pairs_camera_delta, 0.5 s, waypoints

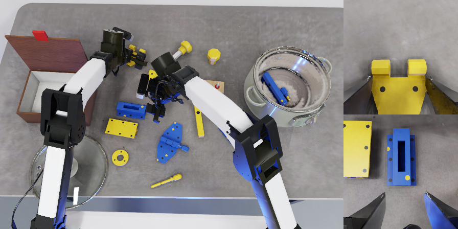R -68 -34 905, -49 27 83, 18 -90 39, 45. L -140 -226 1054, 30 -29 91, 90 41 -17, 63. Camera 882, 1 -41 -91

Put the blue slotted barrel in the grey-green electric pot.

R: position x=-31 y=+19 z=+49 rotation rx=-0.7 ry=-0.7 rz=-0.5 grip=+1 | L: grip=-41
